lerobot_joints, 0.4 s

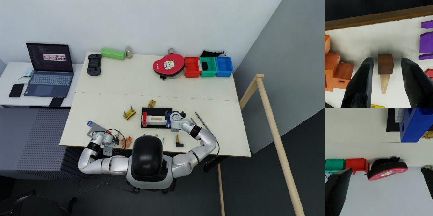R joints -59 -60 54 -21 -58 -25 70, 350 -121 143, 71 -1 -71, 0 100 -1, 81. L joints -2 68 -5 -19 74 -78 -41, 196 240 14, 22 -3 -98, 16 99 0, 31. Camera -155 -40 1126, 48 0 -88, 3 -100 2
{"right_j1.pos": -58.6, "right_j2.pos": -60.5, "right_j3.pos": 53.7, "right_j4.pos": -20.6, "right_j5.pos": -58.5, "right_j6.pos": -24.5, "right_j7.pos": 70.4, "right_grip.pos": 99, "left_j1.pos": -2.1, "left_j2.pos": 68.2, "left_j3.pos": -4.6, "left_j4.pos": -19.5, "left_j5.pos": 74.5, "left_j6.pos": -77.5, "left_j7.pos": -40.8, "left_grip.pos": 38}

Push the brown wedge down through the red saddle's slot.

{"right_j1.pos": -58.6, "right_j2.pos": -60.5, "right_j3.pos": 53.7, "right_j4.pos": -20.6, "right_j5.pos": -58.5, "right_j6.pos": -24.5, "right_j7.pos": 70.4, "right_grip.pos": 100, "left_j1.pos": -2.3, "left_j2.pos": 68.1, "left_j3.pos": -5.0, "left_j4.pos": -19.5, "left_j5.pos": 75.6, "left_j6.pos": -77.1, "left_j7.pos": -40.0, "left_grip.pos": 37}
